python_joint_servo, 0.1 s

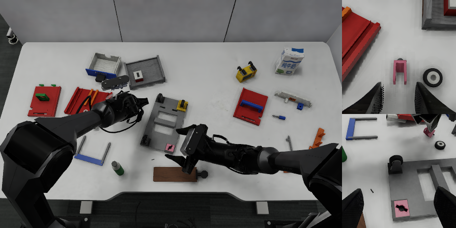R joints 41 101 -31 -36 -37 10, 243 10 92, 34 79 -51, 93 -37 5, 75. L joints -31 109 -61 42 34 -79, 381 174 55, 44 16 -88, 32 -95 -2, 32. Camera -14 16 840, 43 1 -90, 2 -100 0
right.servo_j([0.723, 1.755, -0.549, -0.628, -0.648, 0.170])
right.gripper.move(0.075)
left.servo_j([-0.547, 1.900, -1.072, 0.729, 0.601, -1.371])
left.gripper.move(0.032)

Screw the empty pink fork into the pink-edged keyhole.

left.servo_j([-0.538, 1.915, -1.069, 0.752, 0.576, -1.393])
